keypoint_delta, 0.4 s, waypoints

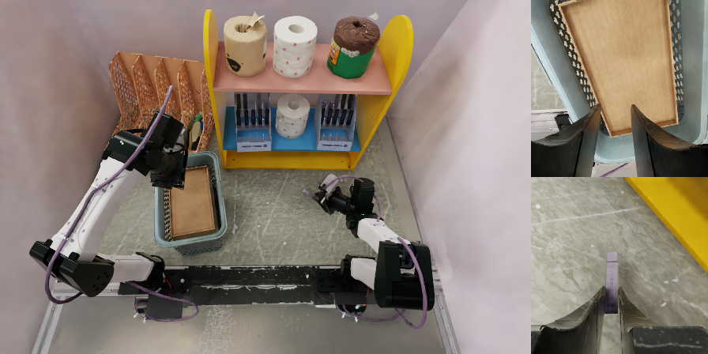R 204 892 453, -68 41 61, 61 -16 78, 13. L -226 705 389, 4 92 38, 100 -2 -7, 30. Camera 951, 3 86 51, 100 -3 0

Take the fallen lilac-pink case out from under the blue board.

R537519479475468480454469464 L500500500504500499495500500
